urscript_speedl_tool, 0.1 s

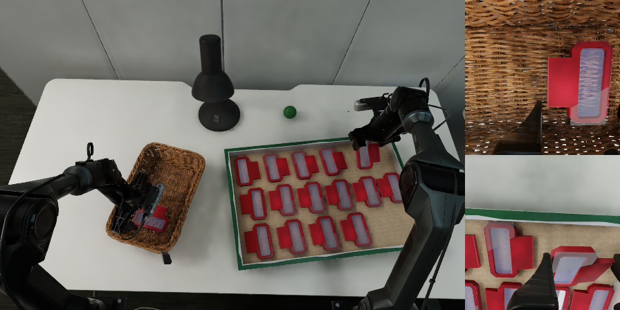R 410 799 456, -2 100 5, 99 1 14, 70. L -239 839 259, 19 98 -8, -30 -2 -95, 85. Camera 889, 1 89 46, 100 -1 0

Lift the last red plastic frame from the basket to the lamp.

speedl(in_tool([0.016, 0.006, 0.086, -0.03, -0.07, 0.04]), a=5) # right
rq_move(106) # right
speedl(in_tool([0.004, -0.005, -0.005, 0.03, 0.01, 0.02]), a=5) # left
rq_move(43) # left
